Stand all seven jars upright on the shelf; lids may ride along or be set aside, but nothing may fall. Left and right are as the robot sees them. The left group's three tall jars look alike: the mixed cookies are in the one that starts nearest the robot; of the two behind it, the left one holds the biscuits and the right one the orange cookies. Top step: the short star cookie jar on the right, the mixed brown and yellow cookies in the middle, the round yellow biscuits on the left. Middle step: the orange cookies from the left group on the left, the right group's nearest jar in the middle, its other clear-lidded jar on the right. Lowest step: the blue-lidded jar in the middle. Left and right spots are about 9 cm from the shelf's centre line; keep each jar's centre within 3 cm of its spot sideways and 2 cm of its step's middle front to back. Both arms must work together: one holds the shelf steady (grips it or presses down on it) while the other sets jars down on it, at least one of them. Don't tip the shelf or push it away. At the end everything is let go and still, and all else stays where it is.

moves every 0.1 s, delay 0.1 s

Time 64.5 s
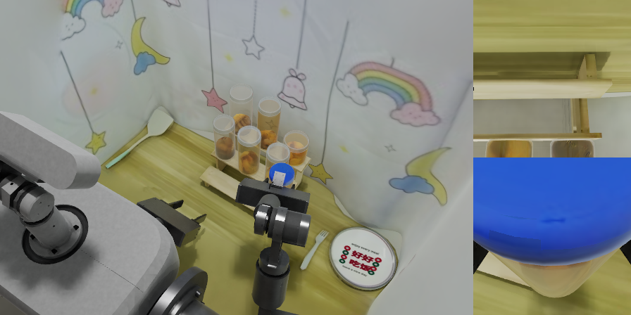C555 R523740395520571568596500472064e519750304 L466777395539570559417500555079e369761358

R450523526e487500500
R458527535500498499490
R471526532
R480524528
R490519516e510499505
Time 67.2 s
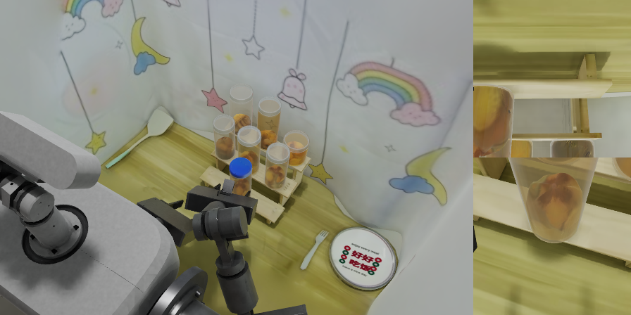C555 R498751395519571568596500473079e515752301 L466777395539570559417500555079e369761358

R499499497
hold
hold
hold
hold
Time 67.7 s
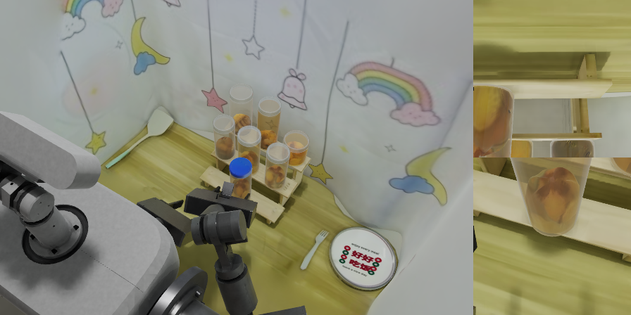C555 R497751394519571568596500473079e515753301 L466777395539570559417500555079e369761358

hold
hold
hold
hold
hold
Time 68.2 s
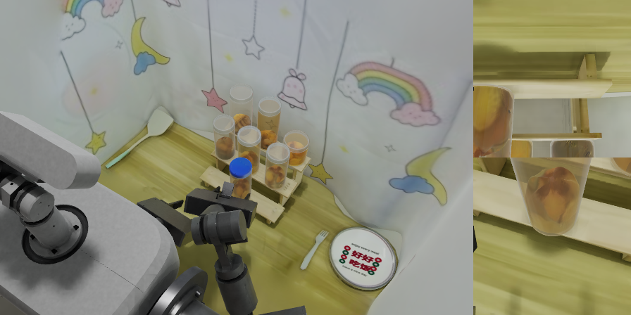C555 R497751394519571568596500473079e515753301 L466777395539570559417500555079e369761358

hold
hold
hold
hold
hold
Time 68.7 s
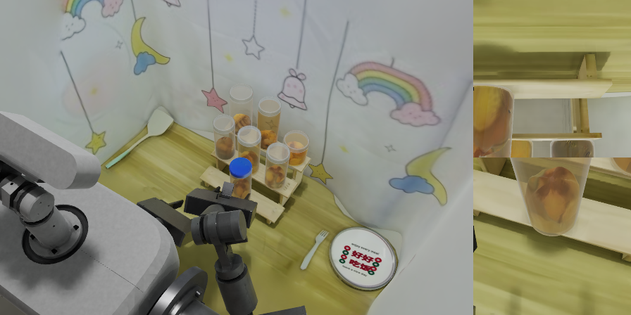C555 R497751394519571568596500473079e515753301 L466777395539570559417500555079e369761358

done
